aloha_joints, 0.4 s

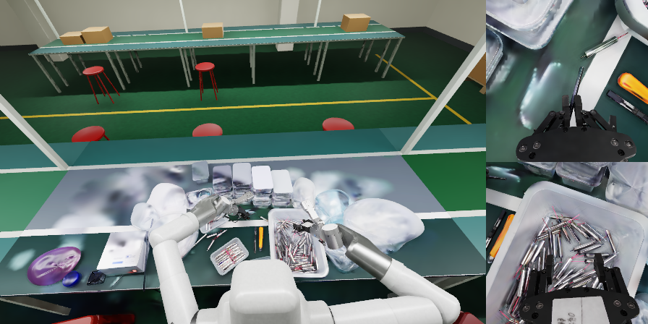R joints 112 85 -117 -130 112 38 -32, 420 -233 190, 62 23 -75, 35 -94 0, 50. L joints -93 25 120 -71 -88 27 -21, 554 31 68, 27 -53 -81, -86 -51 5, 6. Camera -68 36 1161, 69 1 -72, -2 -100 -3
[-1.631, 0.428, 2.093, -1.237, -1.540, 0.464, -0.365, 0.09, 1.958, 1.475, -2.038, -2.268, 1.957, 0.671, -0.562, 0.72]

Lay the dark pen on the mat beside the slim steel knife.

[-1.586, 0.522, 1.988, -1.500, -1.867, 0.531, 0.168, 0.00, 1.958, 1.475, -2.038, -2.268, 1.957, 0.671, -0.562, 0.71]
